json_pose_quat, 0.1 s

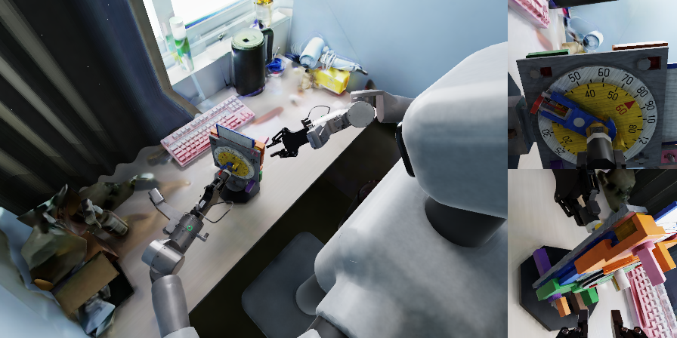R 376 -99 165, 50 73 -47, 80 -17 58, 21. L 414 65 138, 29 -96 -2, -4 -4 100, 24. Camera 91 256 798, 37 -36 -85, -69 -72 0
{"right": {"position": [0.376, -0.099, 0.165], "rotation": [0.067, -0.569, -0.641, -0.511], "gripper": 0.021}, "left": {"position": [0.414, 0.065, 0.138], "rotation": [0.688, 0.710, 0.087, 0.120], "gripper": 0.024}}

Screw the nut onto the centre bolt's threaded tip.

{"left": {"position": [0.416, 0.060, 0.138], "rotation": [0.692, 0.706, 0.133, 0.073], "gripper": 0.000}}
